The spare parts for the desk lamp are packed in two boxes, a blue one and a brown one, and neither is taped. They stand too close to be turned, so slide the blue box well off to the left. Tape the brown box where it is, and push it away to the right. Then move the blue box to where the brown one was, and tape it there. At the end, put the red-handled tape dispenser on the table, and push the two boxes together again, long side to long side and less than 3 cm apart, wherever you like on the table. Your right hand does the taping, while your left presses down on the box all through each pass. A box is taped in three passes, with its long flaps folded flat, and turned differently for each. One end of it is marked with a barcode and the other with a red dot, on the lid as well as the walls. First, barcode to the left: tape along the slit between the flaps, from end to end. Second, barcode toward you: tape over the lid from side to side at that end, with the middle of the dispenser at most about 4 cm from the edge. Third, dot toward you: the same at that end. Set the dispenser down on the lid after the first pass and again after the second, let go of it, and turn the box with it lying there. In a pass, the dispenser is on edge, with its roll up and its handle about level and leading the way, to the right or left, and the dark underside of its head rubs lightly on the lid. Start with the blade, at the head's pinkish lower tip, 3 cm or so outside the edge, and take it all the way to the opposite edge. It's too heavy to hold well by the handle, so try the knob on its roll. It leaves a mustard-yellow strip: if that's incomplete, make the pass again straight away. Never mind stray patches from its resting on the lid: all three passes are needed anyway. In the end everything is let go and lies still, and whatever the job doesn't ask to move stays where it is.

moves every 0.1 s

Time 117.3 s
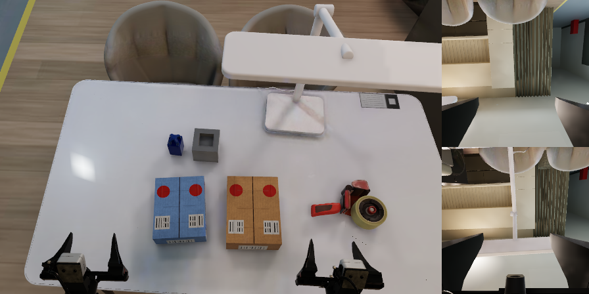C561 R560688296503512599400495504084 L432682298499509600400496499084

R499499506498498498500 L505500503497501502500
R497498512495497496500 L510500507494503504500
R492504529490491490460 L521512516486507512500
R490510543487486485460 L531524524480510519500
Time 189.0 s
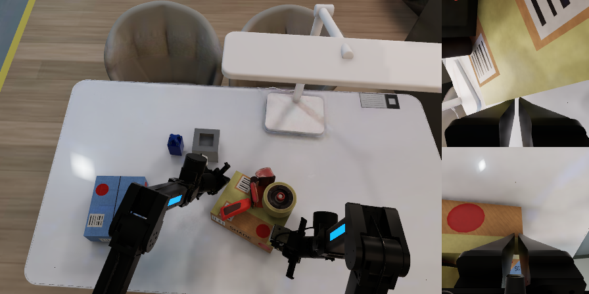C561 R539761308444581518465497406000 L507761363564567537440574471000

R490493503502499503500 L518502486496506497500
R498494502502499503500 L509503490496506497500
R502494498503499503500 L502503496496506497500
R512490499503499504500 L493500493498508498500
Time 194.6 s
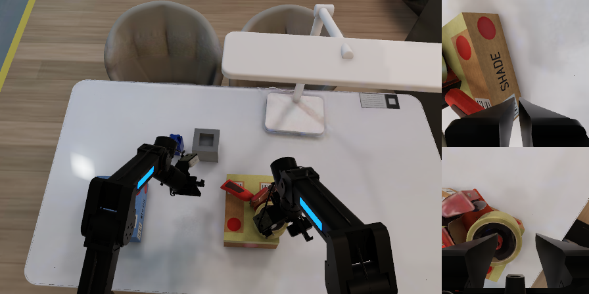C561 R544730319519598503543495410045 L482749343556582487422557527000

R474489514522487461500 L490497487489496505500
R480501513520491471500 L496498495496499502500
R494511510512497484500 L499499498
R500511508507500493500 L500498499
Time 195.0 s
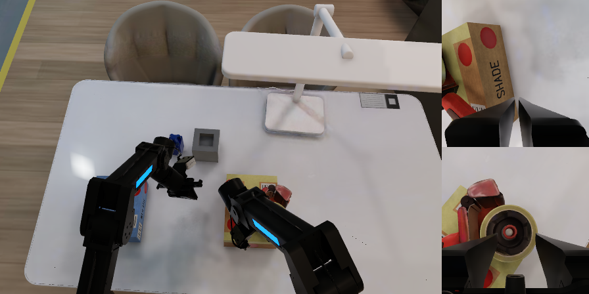C561 R536732322545586525553497415045 L480749341554583484420556522000

R502505507504501498500 L500498499
R502500505503500498500
R502497504503500498500
R503496504503500498500
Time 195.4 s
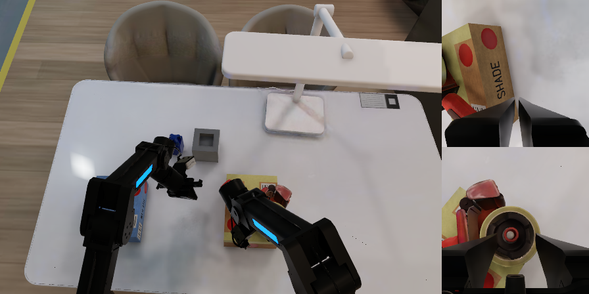C561 R537734322545586525552497415045 L480749341553583483420556522000

R502496503502500498500
R502496504
R501497503
R501498502
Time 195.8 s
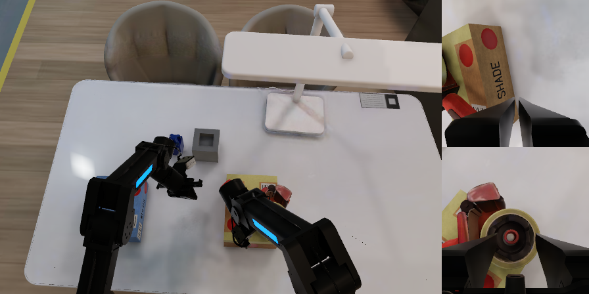C561 R537733323547585526552498415045 L480749341553583483420556522000

R500498501
hold
hold
R499504502503500497500
R499509504505500493500
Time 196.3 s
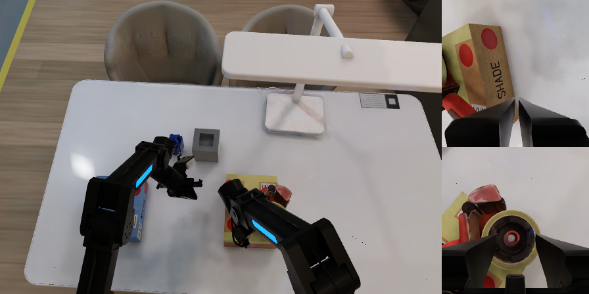C561 R537734324549583528552499415045 L480749341553583483420556522000

R499519503504500493500
R500525502503500494500
R501521501502500497500
R501515500
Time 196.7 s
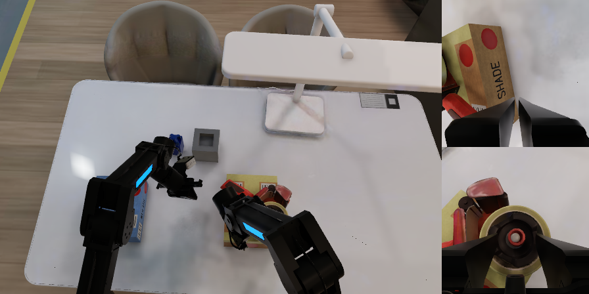C561 R537741325553578532553499415045 L480749341553583483420556522000

R501508500
R502505499
R502503498499500499460
R502503497499500499460
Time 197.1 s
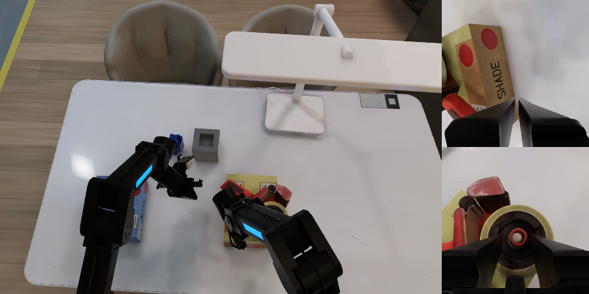C561 R537741325553578533553500415031 L480749341553583483420556522000

R502504497498500499469
R500504499499500500478
R500504499499500500478
R500504499499500501478
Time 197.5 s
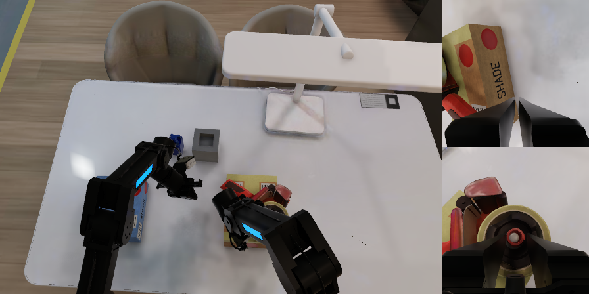C561 R537741324555577532553498415023 L480749341553583483420556522000

R499491499
R498479499
R497455499500501501490
R497432501502502499490
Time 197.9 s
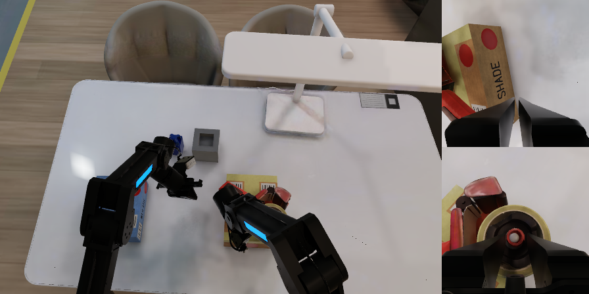C561 R536735322551582527553495415023 L480749341553583483420556522000

R497432505510513498490
R496447504514523499490
R498468499517532499490
R501478496518538499490
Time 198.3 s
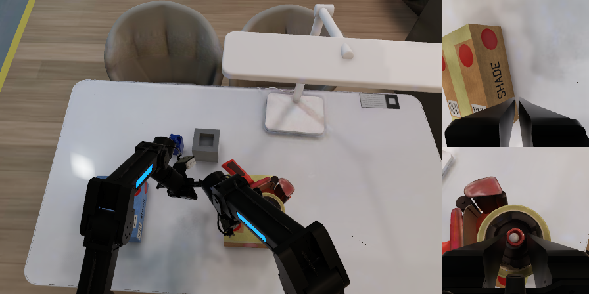C561 R531722323555581521525508404023 L480749341553583483420556522000

R500482498521541500490
R498480499524541500490
R495481499525540499490
R494482498526539499490
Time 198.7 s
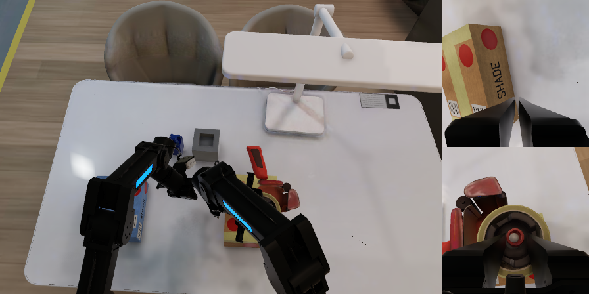C561 R527720321558581510474530408023 L480749341553583483420556522000

R494483497527539499490
R494482497528538500490
R493483499529536502490
R493483499530535503490
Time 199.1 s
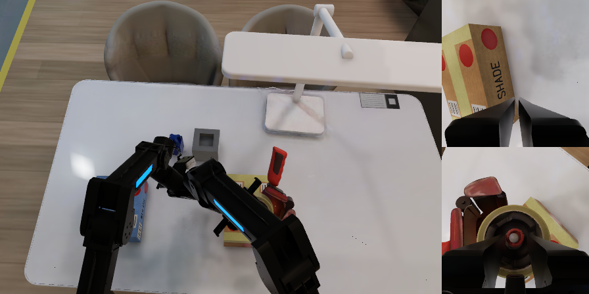C561 R521720319556583505434548443023 L480749341553583483420556522000

R492483500530533507490
R491481501532532510490
R491481503533529514490
R490482504533527516490
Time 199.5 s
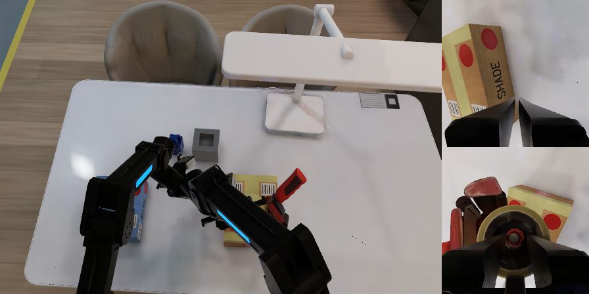C561 R516719316542590513410543490023 L480749341553583483420556522000

R489483505532524521490
R488483507532521524490
R487483508532517528490
R486483510533514530490
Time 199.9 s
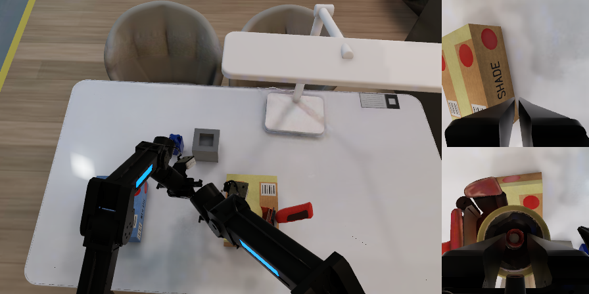C561 R511718313515593533403508522023 L480749341553583483420556522000

R485483513533510532490
R484481515533506534490
R484480517533502535490
R483477518534499535490
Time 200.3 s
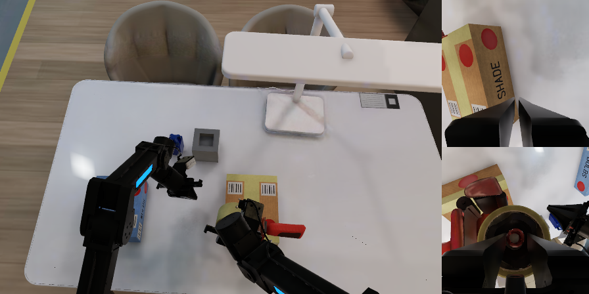C561 R506721311480580557410462523023 L480749341553583483420556522000

R480478518529499527490 L507496500
R478478518524500520490 L514492500
R479484517518501512490 L534496500
R481493513513502508490 L549501501
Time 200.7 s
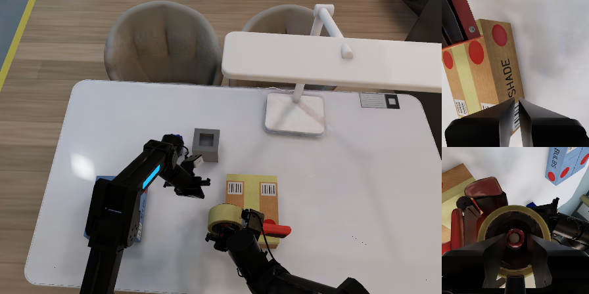C561 R500724312464565567419442513023 L489747342553583483421556524000

R487493512510503505490 L556510500
R492489513510504504490 L553516499
R496481516511504503490 L536513501
R498478516511504503490 L521509502
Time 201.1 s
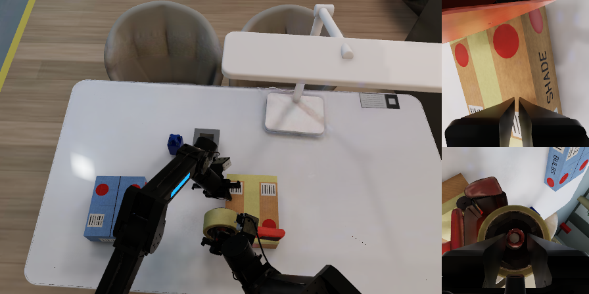C561 R498728311463565567420441513023 L508751341554582482421557524000

R499478516510504503490 L506505504
R499478515509504503490 L499504503
R499479514509504503490 L497503501
R499479514509504503490 L497503501
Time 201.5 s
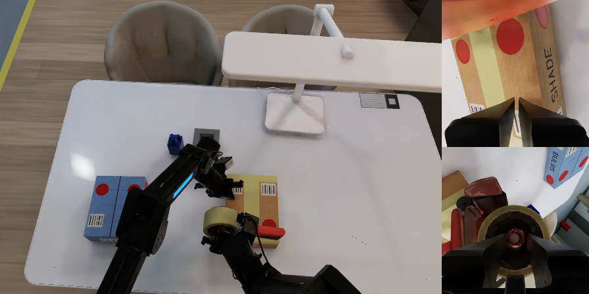C561 R498726312464563569421441512023 L509751342554582482421557523000

R498481513508503502490 L497503501
R498487508505501502490 L497503501
R498493504 L498503501
R499497501 L499502501
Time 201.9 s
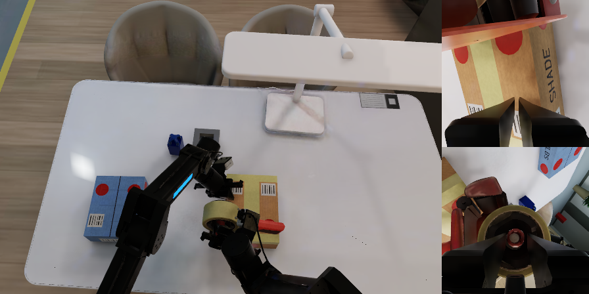C561 R497723314464558573422438511023 L508752342553583483420556523000

hold
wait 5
R499505500 L500502500
R498509499501499500490 L500504500
R497516498 L500508500
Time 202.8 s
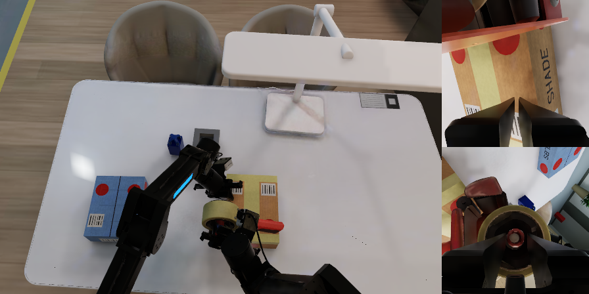C561 R497724315464557574422438510023 L508753342553583483420556522000

R497520497502498500490 L501510500
R499516497 L501509500
R500510498 L501506501
R502503499 L502504501
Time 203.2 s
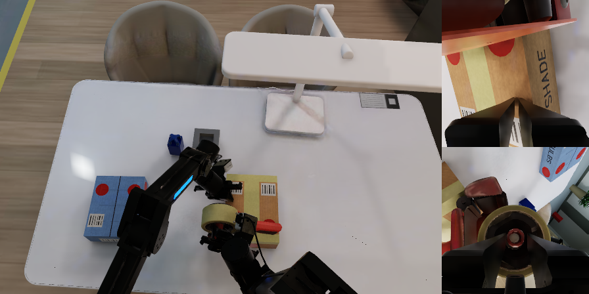C561 R496728315463556574422438507023 L508755342554582482420557522000

R506503498 L501504500
R514503496 L501504500
R520502496 L501504500
R528502496 L500504500
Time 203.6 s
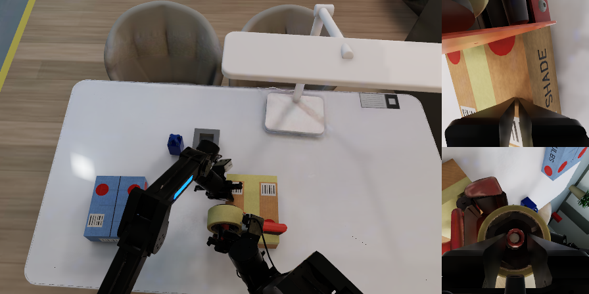C561 R502729314462556574422437507023 L508755342554582483421557522000

R529502496 L500504500
R530502496 L500503499
R529502495 L500503499
R530502495 L500503499
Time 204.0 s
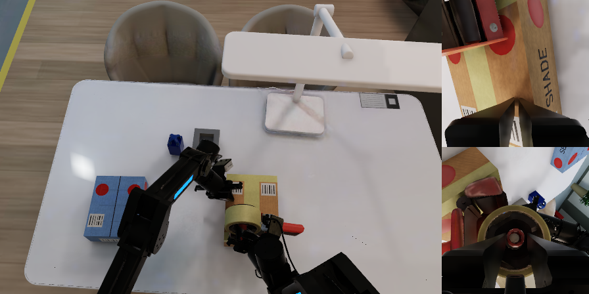C561 R514728314463556574422437508023 L509755342554582483421557522000

R529502494 L499503499
R529501494 L499503499
R528501494 L499503499
R526501494 L499502499
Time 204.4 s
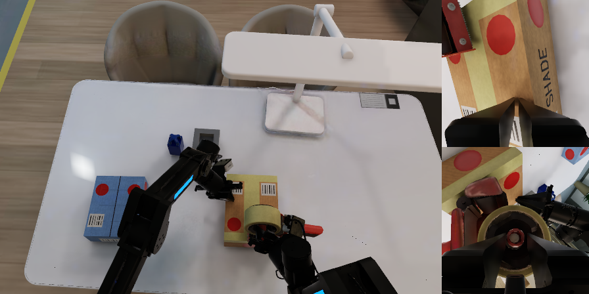C561 R527729314465556575422438510023 L509755342554582483421557522000

R525501493499497500490 L499502499
R524500493499496497490 L499503499
R524501493499495495490 L499503499
R524501492498495496490 L499502499
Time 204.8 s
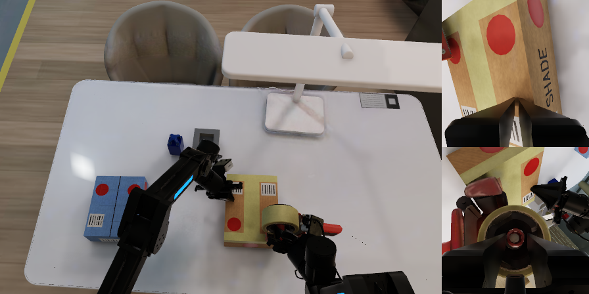C561 R539728314468557575419442510023 L509755342554582483421557522000

R524502491498495497490 L499502499
R522500492498495498490 L499503499
R520497493499495499490 L499503499
R513486495500495501490 L499503499
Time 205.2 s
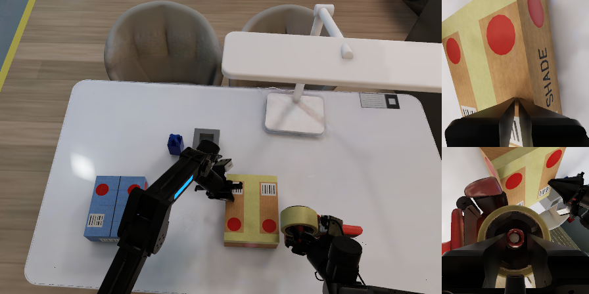C561 R550728313471560574416447511023 L509755342554582483421557522000

R505480495500495502490 L499502499
R499481496500494503490 L499502499
R493489495499494504490 L499497499
R491495495498495504490 L499492499
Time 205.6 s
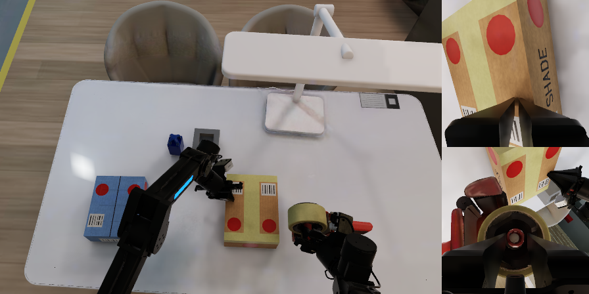C561 R554721312471560574415448509023 L509755342554583483421556523000

R492496496498496504490 L499489499
R493494499500496504490 L499486499
R493494499501496503490 L499484499
R492494499501496503490 L501481500
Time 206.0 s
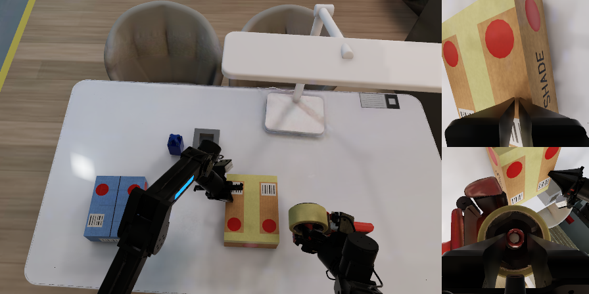C561 R554720312471561574415448510023 L508755342551584483419554523000

R492494499500496504490 L502480502499500497500
R493494499500496504490 L502480502499500497500
R492495499501496504490 L502482501499500497500
R491497499501496504490 L502485501499500497500
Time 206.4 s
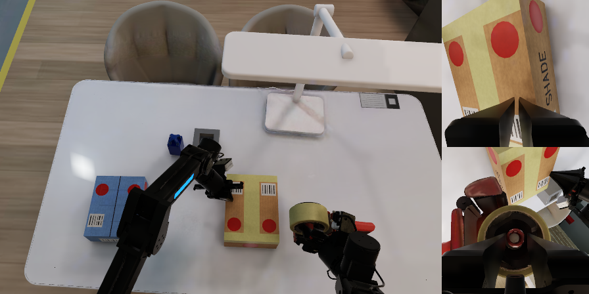C561 R555719312471561574415448510023 L508753341550584482418553522000

R491498499501496504490 L503486502500500496500
R491498499501496504490 L503486503500500496500
R491497499501496504490 L503486503500500496500
R493498499500497503490 L503486503500500496500
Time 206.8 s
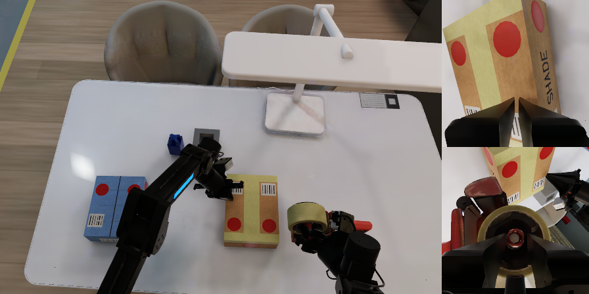C561 R553718312468560573416446508023 L508751342551584482419554522000

R497499499 L502489502500500497500
R499500500 L501494501
L501497500
hold
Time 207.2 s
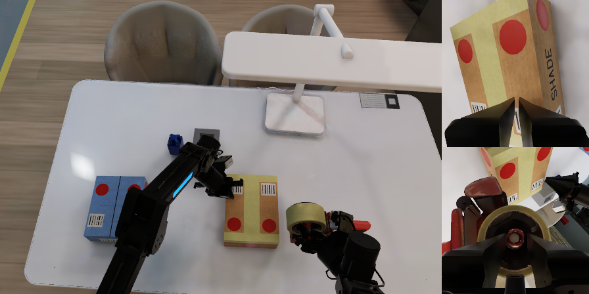C561 R553718312467560573417445507023 L508749342553583482420556522000

hold
hold
hold
R498492501499499499490 L492494500502501500500
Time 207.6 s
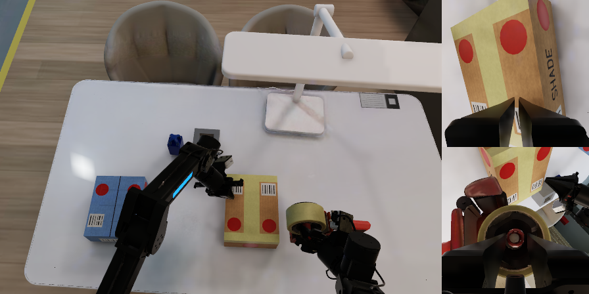C561 R553718312467560573417445507023 L508749342553583482420556522000

R496484502498499498490 L485489501503503500500
R492483504489496492490 L464490503509508500540
R490488504480494486490 L445496501514513501540
R490501501473490479490 L433502503517516502540
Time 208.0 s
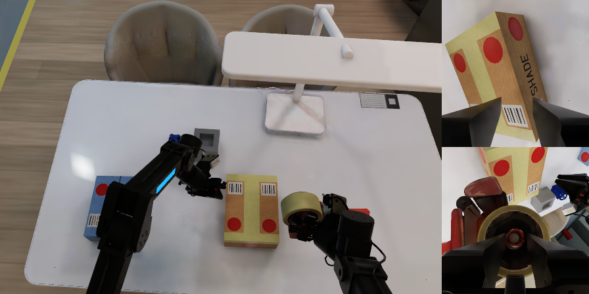C561 R548710316468572562411455507023 L493745341552584485423553536037

R491513497469487474490 L431505506519518502540
R492518495470483471490 L431507503518519503540
R493517494472480470490 L431507501517520503525
R494515496475477470490 L432506501516520504508
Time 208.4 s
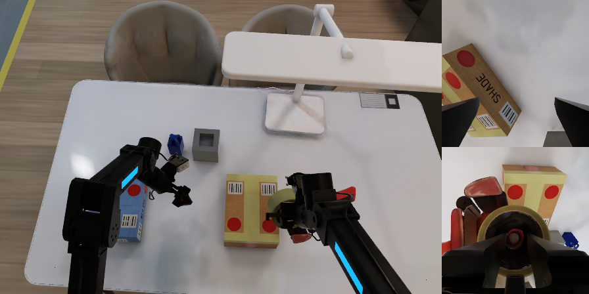C561 R541714318485594529401486492023 L466747341547588493433541562083

R495514496476475470490 L432506501516521504500
R497513494477472470490 L432506500515522504500
R500511493478470470490 L431506499513522504500
R502510493478469470490 L431506498511522504500
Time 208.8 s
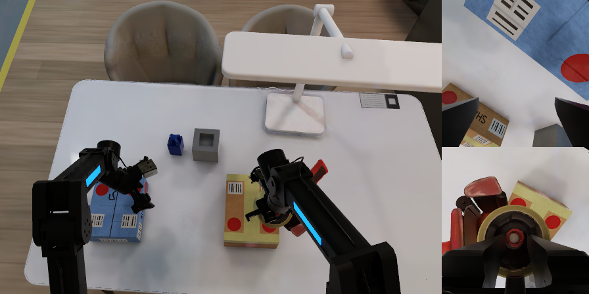C561 R534718321507600506411509456023 L439748342542591499450524583083

R503508493479468470490 L432507497510522504500
R504507493479466471490 L433508495509523504500
R505505493478465472490 L433508494508523504500
R507503494478464473490 L434508494507523504500
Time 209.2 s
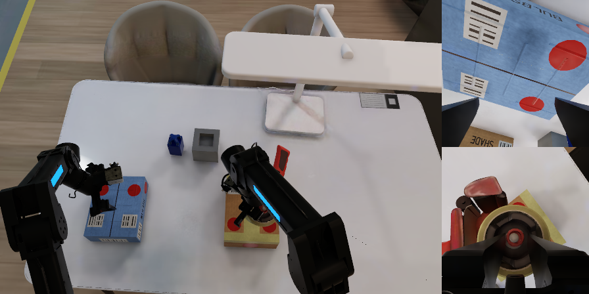C561 R527723324530595497441516420023 L412749343537593502472508596083

R509502494477463473490 L434508493506523503500
R511501494477463474490 L442512492505522502500
R512501495477464475490 L451516491503520501500
R512506495481472478490 L474518491500514500500
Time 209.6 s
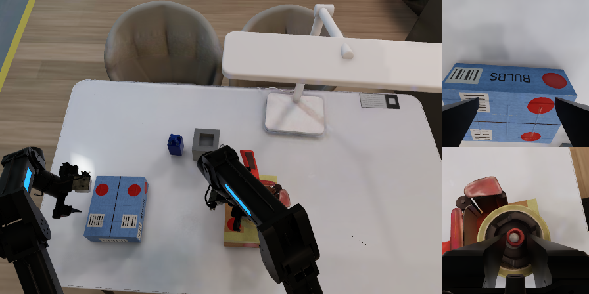C561 R523727325547588495482504402023 L389753342533594503496498600083

R513512496485480481490 L493517490498508499500
R516512495490488484490 L503511493498504499500
R519509493493493486490 L504506495
R520499494496496487490 L504504496
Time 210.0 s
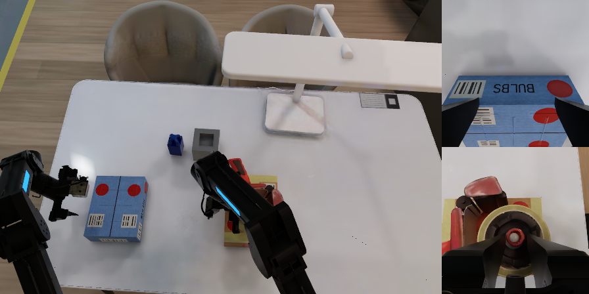C561 R521735326551586495494498400023 L388756341534594502501498600083

R520494493496497487490 L504504495
R521491492496497487490 L504504496
R521491491496497487490 L503503495
R521491491496497487490 L503503496
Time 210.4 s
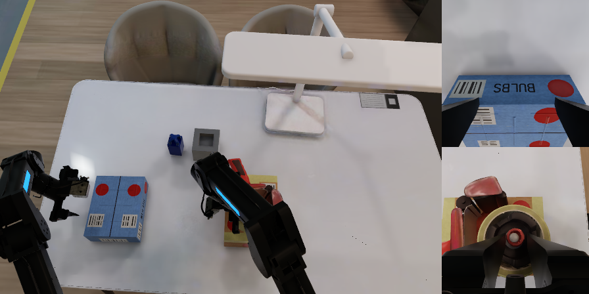C561 R522736326552585495494498400023 L389756341534594501502498600083

R521490491496497487490 L502503496
R518494493496498489490 L501502497
R513500495497499492490 L501501498
R508510496498499495490
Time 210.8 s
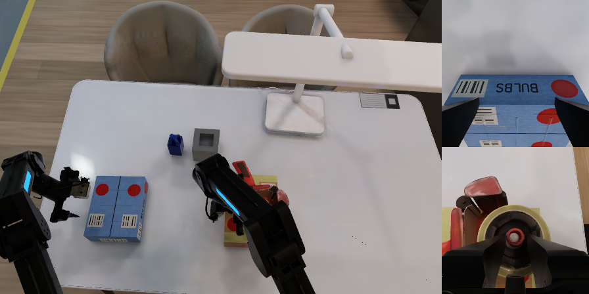C561 R525736325558581494496496400023 L389756340534594500502499600083

R506515497499499496490
R505514498499499496490
R506510498498499496490
R506503498499499496490
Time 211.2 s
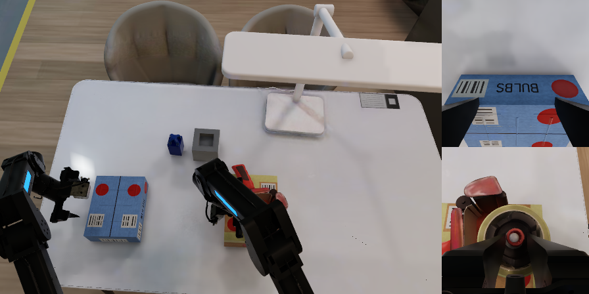C561 R525740325559581495496496400023 L389756340534594500502499600083

R505501498499499497490
R505501498499500497524
R506501498499500497524
R505501497498500497519
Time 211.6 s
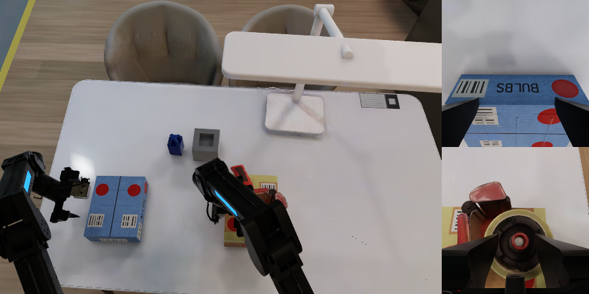C561 R526739326561579497497499400044 L389756340534594500502500600083

R502504493496501500500
R500504493497500500500
R499505495
R499503497
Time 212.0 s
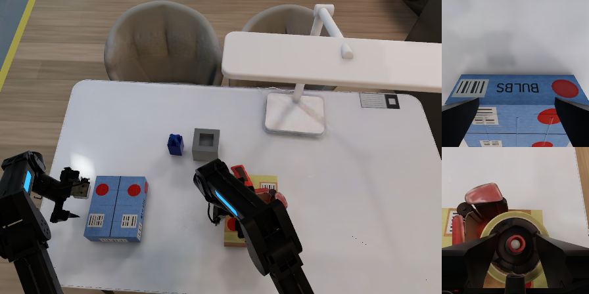C561 R527740325562579495497496400046 L389756340534594500502500600083

R499488498
R499473499
R499475500
R499487501
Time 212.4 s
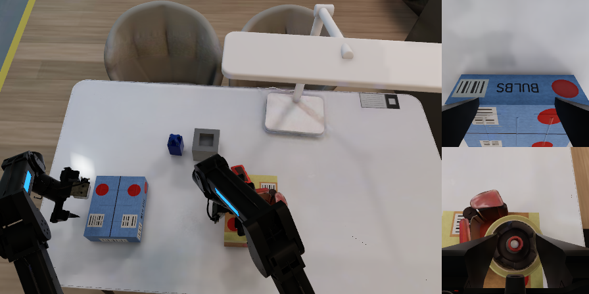C561 R527734325561579495497496400046 L389756340534594500502500600083

R500497499
hold
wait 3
R492498502500500503500
R484498505500501505500
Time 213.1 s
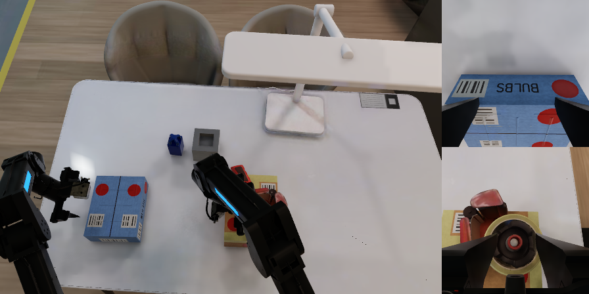C561 R525733325560580495496496400046 L389756340534594500502500600083

R464513510501500511538
R449529512501500515538
R440540513502500517524
R440543514502501518506
